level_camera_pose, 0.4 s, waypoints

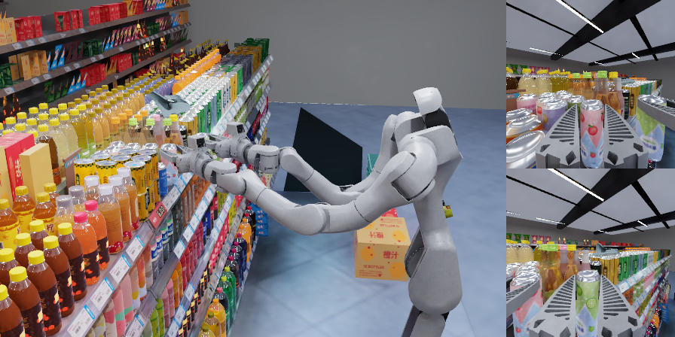R -186 595 1956, -72 0 70, 70 0 72, 53. L -296 605 1850, -63 0 78, 78 0 63, 60. Base. Camera 733, 0 34 94, 100 0 0
R454649739428500570570500572053 L426651713437500578578500563060 B500500500

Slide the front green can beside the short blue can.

R453649739429501570570499571045 L429652709437500578578500563066
